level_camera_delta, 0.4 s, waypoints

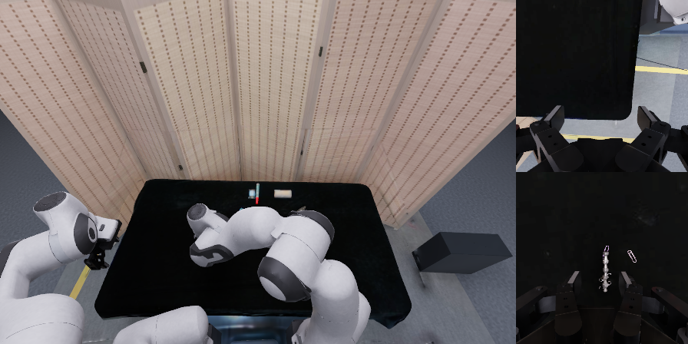R -220 1028 434, -1 100 6, 100 1 -8, 45. L -528 802 305, -2 100 -2, 3 -2 -100, 85. Camera 1140, 0 76 65, 100 0 0

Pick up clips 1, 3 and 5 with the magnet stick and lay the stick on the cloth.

R508478491496500499499 L500500500
